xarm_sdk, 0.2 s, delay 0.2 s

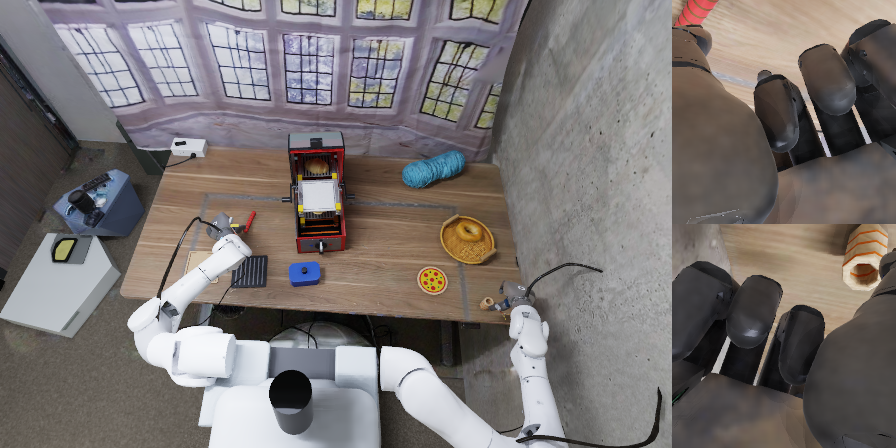R 321 -608 88, 0 0 -100, -79 61 0, 59, tips -51 -130 238, -49 -202 239, -15 -137 142, 7 -135 145, 23 -142 130. L 585 333 71, 40 -19 -90, 41 91 0, 43, tips -40 138 232, -40 193 233, -12 139 145, 10 140 147, 28 145 133. Camera -161 -49 1350, 52 0 -86, 4 -100 2
right.set_servo_cartesian([321.2, -607.7, 88.0, 179.9, 0.0, -127.8])
right.set_gripper_position(529)
right.move_thumb(-51.4, -130.5, 237.8)
right.move_index(-49.1, -202.4, 238.7)
right.move_middle(-14.6, -136.7, 142.3)
right.move_ring(7.4, -135.4, 145.0)
right.move_little(23.1, -141.6, 129.7)
left.set_servo_cartesian([585.0, 333.4, 70.5, -179.8, 26.4, 155.6])
left.set_gripper_position(388)
left.move_thumb(-40.0, 138.1, 232.2)
left.move_index(-39.6, 193.5, 233.4)
left.move_middle(-12.3, 139.2, 144.7)
left.move_ring(10.2, 140.3, 146.7)
left.move_little(28.3, 144.8, 133.3)

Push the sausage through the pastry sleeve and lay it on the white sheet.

right.set_servo_cartesian([322.5, -605.2, 79.3, 179.9, 0.2, -127.0])
right.set_gripper_position(558)
right.move_thumb(-51.4, -130.6, 237.8)
right.move_index(-49.0, -202.2, 238.7)
left.set_servo_cartesian([591.0, 327.7, 63.5, -180.1, 26.2, 155.8])
left.set_gripper_position(379)
